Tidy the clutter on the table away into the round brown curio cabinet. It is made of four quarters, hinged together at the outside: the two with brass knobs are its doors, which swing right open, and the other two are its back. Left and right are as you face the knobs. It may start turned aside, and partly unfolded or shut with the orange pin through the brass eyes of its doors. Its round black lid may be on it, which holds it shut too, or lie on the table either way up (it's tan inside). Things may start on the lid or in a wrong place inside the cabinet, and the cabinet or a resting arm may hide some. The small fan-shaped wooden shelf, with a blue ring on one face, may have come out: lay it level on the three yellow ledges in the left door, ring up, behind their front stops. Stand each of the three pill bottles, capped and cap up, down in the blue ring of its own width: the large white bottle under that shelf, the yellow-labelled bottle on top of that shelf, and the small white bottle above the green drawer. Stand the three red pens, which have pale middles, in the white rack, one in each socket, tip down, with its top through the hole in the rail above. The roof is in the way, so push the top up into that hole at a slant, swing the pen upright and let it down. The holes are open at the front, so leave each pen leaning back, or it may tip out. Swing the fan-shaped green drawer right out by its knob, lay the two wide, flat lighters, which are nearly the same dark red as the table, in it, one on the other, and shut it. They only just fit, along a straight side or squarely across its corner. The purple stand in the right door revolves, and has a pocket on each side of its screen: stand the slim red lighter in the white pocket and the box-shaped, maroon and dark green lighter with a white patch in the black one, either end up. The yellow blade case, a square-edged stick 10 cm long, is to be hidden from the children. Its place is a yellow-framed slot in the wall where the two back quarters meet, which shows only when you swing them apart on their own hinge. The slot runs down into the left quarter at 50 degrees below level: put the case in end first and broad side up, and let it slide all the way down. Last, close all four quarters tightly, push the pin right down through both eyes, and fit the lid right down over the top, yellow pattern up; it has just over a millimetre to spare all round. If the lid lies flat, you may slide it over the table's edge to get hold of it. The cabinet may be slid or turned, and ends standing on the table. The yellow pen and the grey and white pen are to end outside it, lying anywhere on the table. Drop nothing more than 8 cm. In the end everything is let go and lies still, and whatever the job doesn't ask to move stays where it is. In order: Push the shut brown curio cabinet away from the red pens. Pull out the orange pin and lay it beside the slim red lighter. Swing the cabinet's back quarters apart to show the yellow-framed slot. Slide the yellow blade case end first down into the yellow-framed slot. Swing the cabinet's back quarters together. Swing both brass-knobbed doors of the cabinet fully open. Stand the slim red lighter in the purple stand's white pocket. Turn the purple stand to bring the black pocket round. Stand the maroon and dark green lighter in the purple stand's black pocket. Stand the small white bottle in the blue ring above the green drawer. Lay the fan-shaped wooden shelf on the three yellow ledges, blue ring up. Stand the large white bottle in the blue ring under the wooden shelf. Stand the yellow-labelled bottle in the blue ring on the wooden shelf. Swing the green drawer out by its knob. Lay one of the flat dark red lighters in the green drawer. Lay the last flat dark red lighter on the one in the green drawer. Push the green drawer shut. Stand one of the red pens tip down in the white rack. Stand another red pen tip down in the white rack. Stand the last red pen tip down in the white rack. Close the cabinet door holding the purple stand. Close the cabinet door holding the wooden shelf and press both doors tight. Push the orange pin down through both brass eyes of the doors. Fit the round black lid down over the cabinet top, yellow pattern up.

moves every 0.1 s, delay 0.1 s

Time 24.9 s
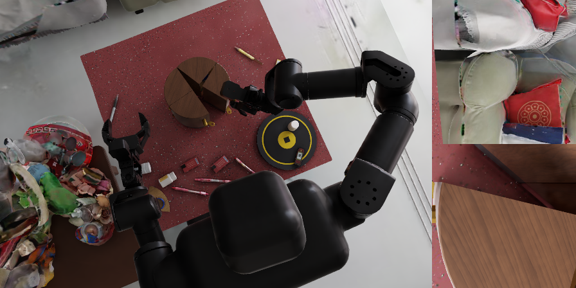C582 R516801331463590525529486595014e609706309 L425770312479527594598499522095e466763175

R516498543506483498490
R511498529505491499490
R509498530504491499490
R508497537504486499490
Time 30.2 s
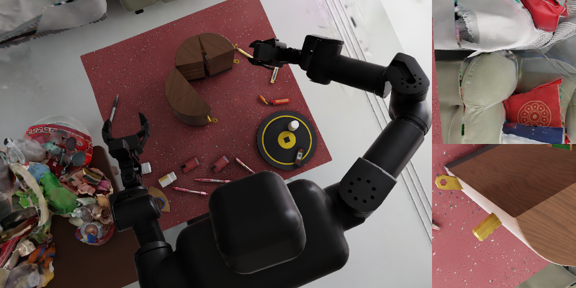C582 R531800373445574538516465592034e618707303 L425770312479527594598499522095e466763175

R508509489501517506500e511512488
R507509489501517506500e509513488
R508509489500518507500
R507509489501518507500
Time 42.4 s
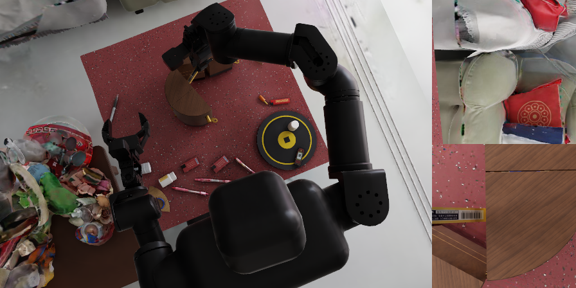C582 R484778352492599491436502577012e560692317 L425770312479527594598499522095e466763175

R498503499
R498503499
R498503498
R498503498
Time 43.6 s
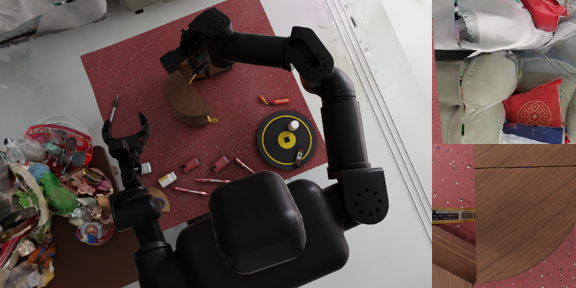C582 R482781351493599492436502577012e559694317 L425770312479527594598499522095e466763175

R498504496
R498504496
R498504496
R498504496
R498504496
R498504496
R498504496
R498504496
R498504496
R498504496
R498504496
R498504496
R499501497
R501499499
R502497500
R504495501
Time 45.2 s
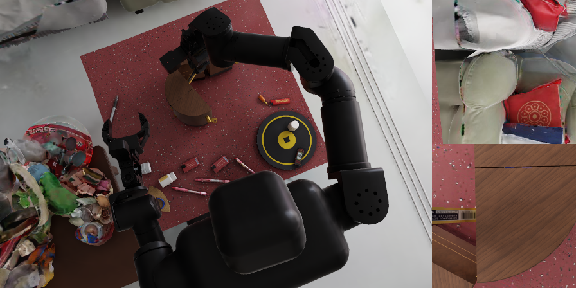C582 R482781351492599491436502577012e559694317 L425770312479527594598499522095e466763175

R504493504
R505492504
R503495503
R502497502
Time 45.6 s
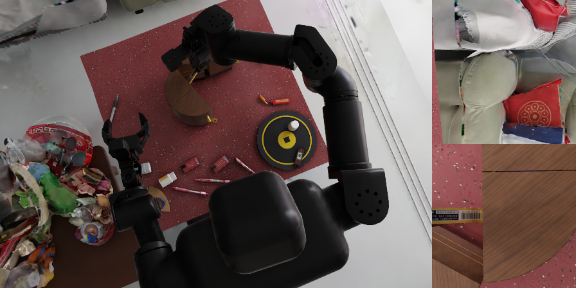C582 R484779352492599491436502577012e560693317 L425770312479527594598499522095e466763175

hold
hold
hold
hold
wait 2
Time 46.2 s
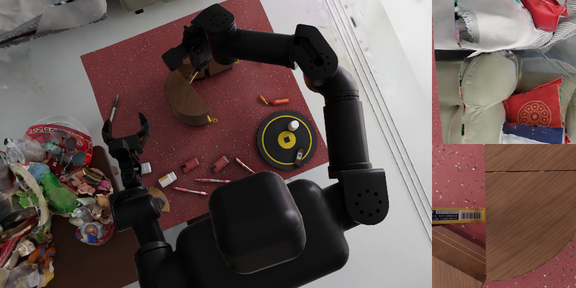C582 R484779352492599491436502577012e560693317 L425770312479527594598499522095e466763175

hold
hold
R500500500499501501490
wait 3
R499502499
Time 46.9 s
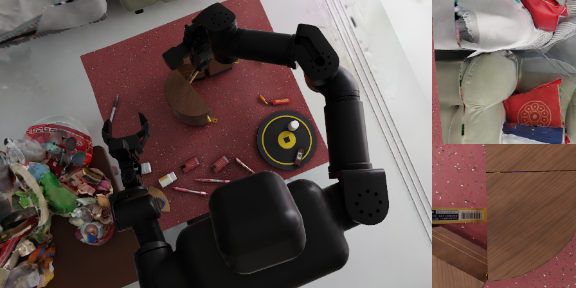C582 R484778352492599490436502577012e561693317 L425770312479527594598499522095e466763175

R498503499
R498503499
R497503498
R497503498
R497503497
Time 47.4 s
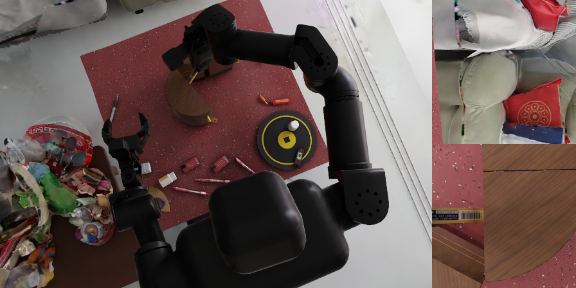C582 R483779352492599490436502577012e560694317 L425770312479527594598499522095e466763175

R497502498
R497502497
R497503497
R497504498
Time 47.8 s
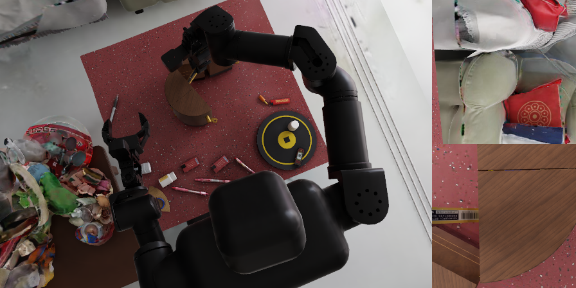C582 R483780351491599490436502577012e560694317 L425770312479527594598499522095e466763175

R497503497
R497503498
R497503498e499508499
R497504498e499508499
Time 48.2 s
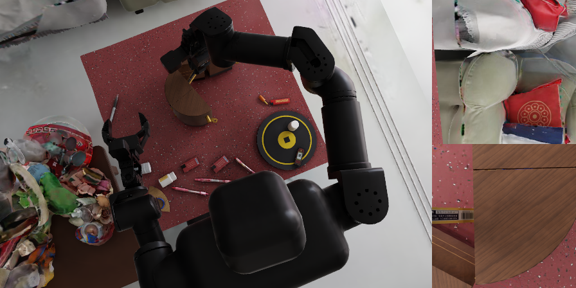C582 R482781350492599491436502577012e559695317 L425770312479527594598499522095e466763175

R498503498
R500501500
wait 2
R497503498
R495506496
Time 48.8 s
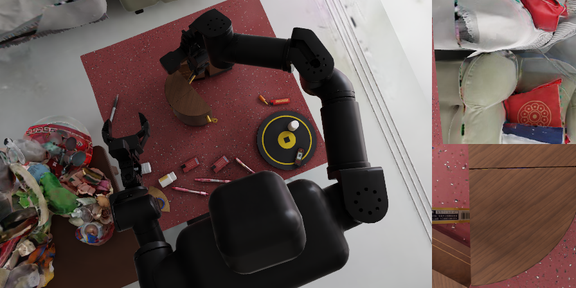C582 R481782350491599490436502577012e559697317 L425770312479527594598499522095e466763175

R494509495
R495509495
R495509495
R494509496
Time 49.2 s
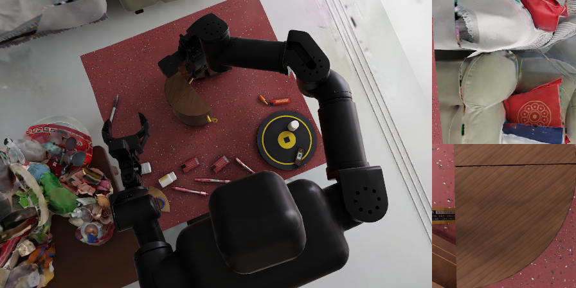C582 R479785348491599490436502577012e557698316 L425770312479527594598499522095e466763175

R494509496
R495509496
R497505497500500500514
R499502499500500500509
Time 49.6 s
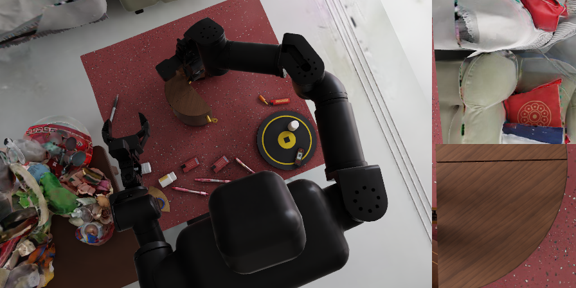C582 R477788346491599490436502577012e555700315 L425770312479527594598499522095e466763175

R500501500500500500507
hold
hold
hold
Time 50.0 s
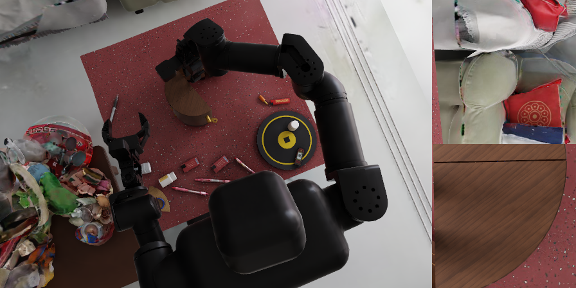C582 R477789346491599490436502577019e555700315 L425770312479527594598499522095e466763175

hold
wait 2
R503490503
R507480507
R509472510
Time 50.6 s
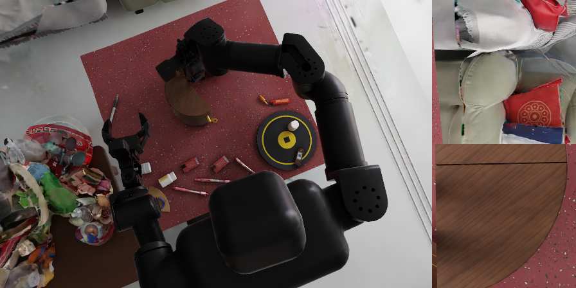C582 R478787347492599490436502577019e556700315 L425770312479527594598499522095e466763175

R509472509e513491504
R509473508e513493503
R509474509
R505483506
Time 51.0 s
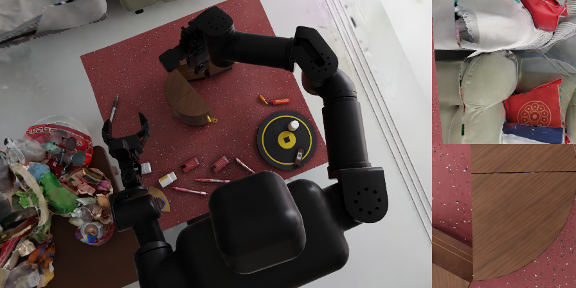C582 R482777350491599490436503577019e560696317 L425770312479527594598499522095e466763175

R501492503
hold
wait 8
R511493508500500503507
R522486516500500506507
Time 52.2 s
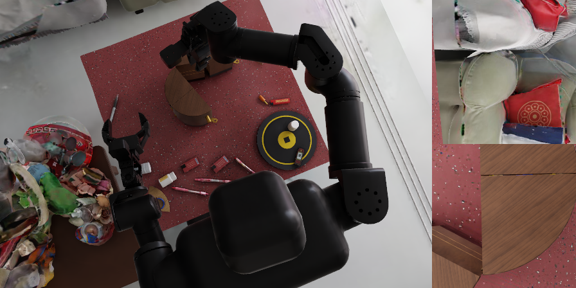C582 R483773351491599490436502577020e563694317 L425770312479527594598499522095e466763175

R527482521501501508505
R515487512501500506500
R517494512500500506500
R522497516500500508500
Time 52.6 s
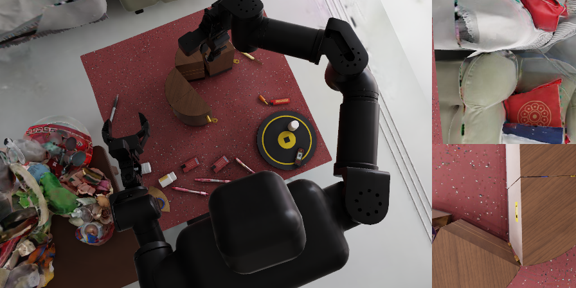C582 R492768358482598491436496577025e575693319 L425770312479527594598499522095e466763175

R531500522500502509500
R518501512500501506500
R518507511500501505500
R520511515500500507500
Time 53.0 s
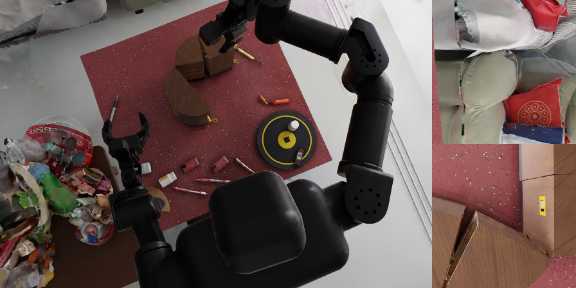C582 R501767365473596492438489578025e586694318 L425770312479527594598499522095e466763175

R530515521500502508500
R520510514500501506500
R518515511500501505500
R517521513500500506500
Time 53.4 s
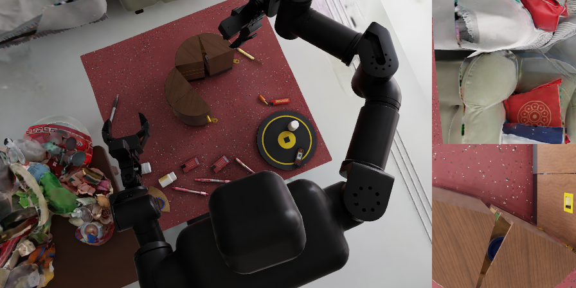C582 R510772372464593493439483578025e593698316 L425770312479527594598499522095e466763175

R525527516500502506500e507523495
R517519512500502504500e504517496
R513522510500501504500
R511526511500500505500
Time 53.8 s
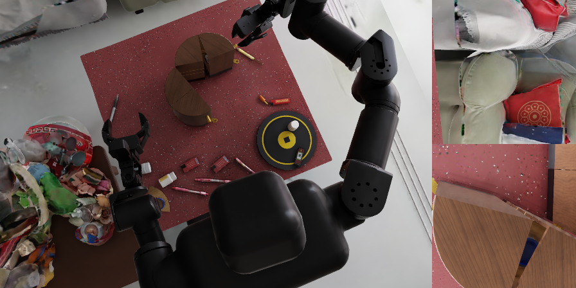C582 R517780377457590494441478578025e594705315 L425770312479527594598499522095e466763175

R515533511499501505500
R504532507500502503500
R493533502
R485532497
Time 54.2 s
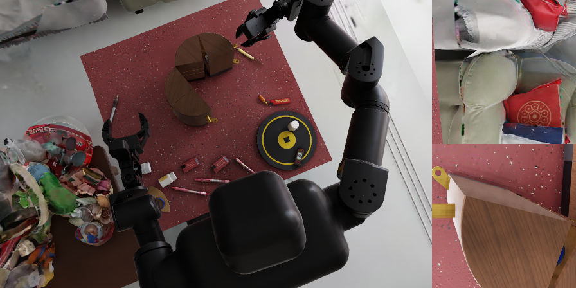C582 R520791381453588494443474578025e589711314 L425770312479527594598499522095e466763175

R486532497
R493519498499500500483
R498508498499500500483
R502502501500501500487
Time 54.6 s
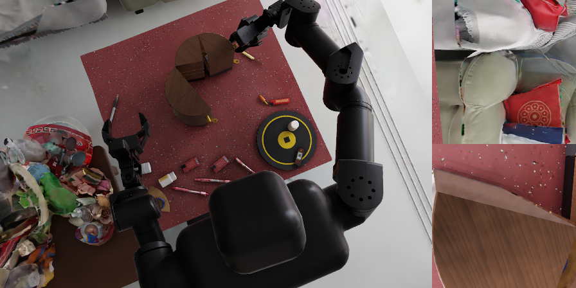C582 R515800380453588494443475578018e580717314 L425770312479527594598499522095e466763175

R499501500500500500494
R499501500500500500494
R499501500500500501494
R502501492500506501490
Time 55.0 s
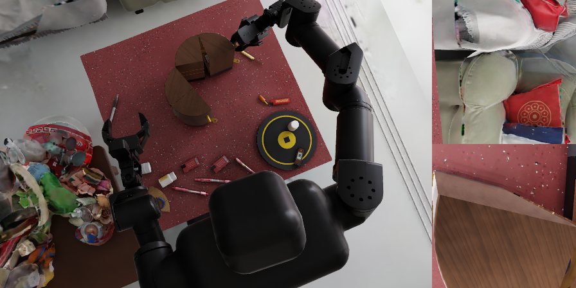C582 R516800380453588494443475578014e582716314 L425770312479527594598499522095e466763175

R504501486500509500490
R509501474500513500490
R507501478500509500490
R506501471500510500490
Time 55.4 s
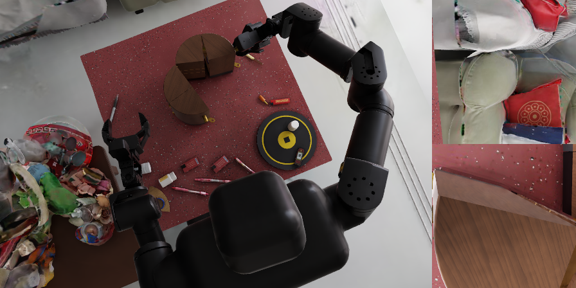C582 R518800375452588501455474585014e597713312 L425770312479527594598499522095e466763175

R504501466500515501490e538499484
R504501471499510501490e527502487
R500501469498511501490
R498501463498516500490
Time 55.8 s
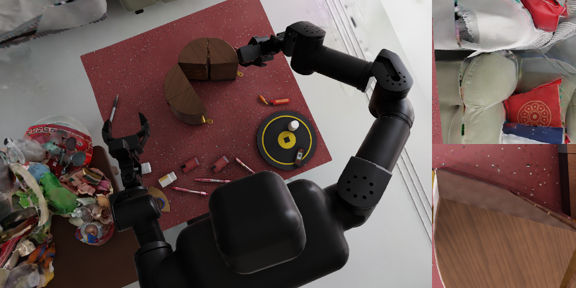C582 R521800366453588511471473592014e610712307 L425770312479527594598499522095e466763175

R498501470498509500490
R496501470497509501490
R494501464497516501490
R495501470498510500490
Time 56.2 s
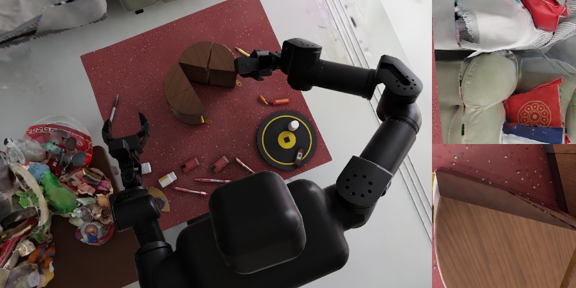C582 R522800356456588519491475596014e614712304 L425770312479527594598499522095e466763175

R493501470497509500490
R491501464496516501490
R491501471496510501490
R489501472496509501490
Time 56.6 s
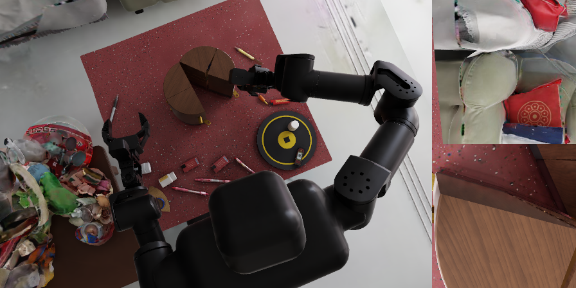C582 R521800345461589525510477597014e614716303 L425770312479527594598499522095e466763175

R486501466495515502490
R482501461493518503490e485537489
R481502462493518503490e482540487
R478502465493518504490
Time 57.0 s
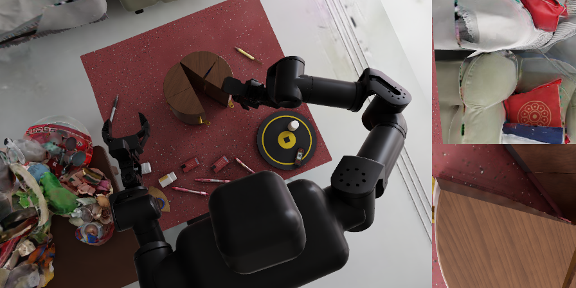C582 R516800334466589529532482593014e610725301 L425770312479527594598499522095e466763175

R478502466492518504490
R476502468492519504490
R475502470492519505490
R479502476494514504490
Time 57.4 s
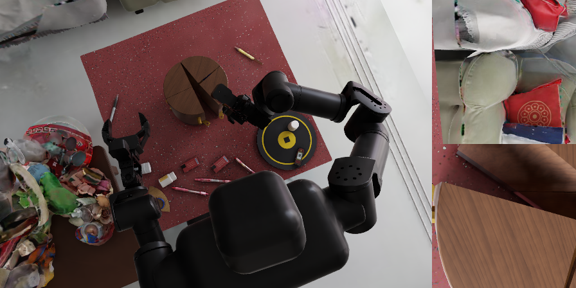C582 R508800322469590531557492582014e603738296 L425770312479527594598499522095e466763175

R483502481495510503490
R485502483495509503490
R485502483495509503490
R484502483496508503490
